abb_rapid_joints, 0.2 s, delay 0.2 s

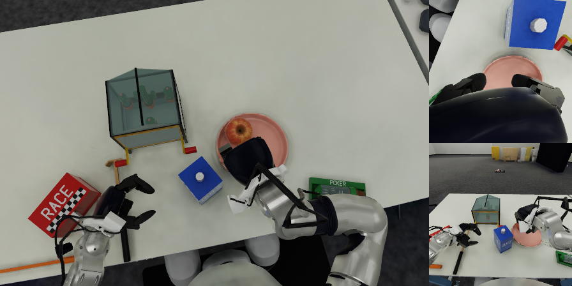R joints -54 -48 62 -38 -46 59 54, 292 -70 173, 3 1 -100, 83 55 3, 36, tips -20 61 131, -21 103 125, -47 35 52. L joints 1 63 -14 -26 -28 31 -9, 270 143 115, -5 -86 -51, 100 -7 1, 36, tips 21 61 133, 18 101 131, 49 36 55. Camera 181 6 755, 30 -5 -95, -18 -98 0
T_ROB_R: MoveAbsJ [-54.2,-48.4,62.3,-38.1,-46.2,59.5,54.4], vmax, fine, tool0;
T_ROB_R: g_MoveTo 35.9;
T_ROB_R: Set_thumb [-20.1,61.1,131.3];
T_ROB_R: Set_index [-21.1,103.1,125.0];
T_ROB_R: Set_middle [-47.4,34.8,52.2];
T_ROB_L: MoveAbsJ [0.9,62.8,-14.2,-26.0,-28.5,31.5,-9.0], vmax, fine, tool0;
T_ROB_L: g_MoveTo 36.4;
T_ROB_L: Set_thumb [21.0,61.3,132.6];
T_ROB_L: Set_index [18.2,100.8,130.6];
T_ROB_L: Set_middle [49.1,36.2,55.4];

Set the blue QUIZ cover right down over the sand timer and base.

T_ROB_R: MoveAbsJ [-51.3,-52.7,58.6,-39.7,-42.7,55.9,52.3], vmax, fine, tool0;
T_ROB_R: g_MoveTo 42.3;
T_ROB_R: Set_index [-21.1,103.0,125.0];
T_ROB_L: g_MoveTo 42.3;
T_ROB_L: Set_thumb [21.0,61.6,132.6];
T_ROB_L: Set_index [17.9,100.0,130.4];
T_ROB_L: Set_middle [49.1,36.2,55.2];
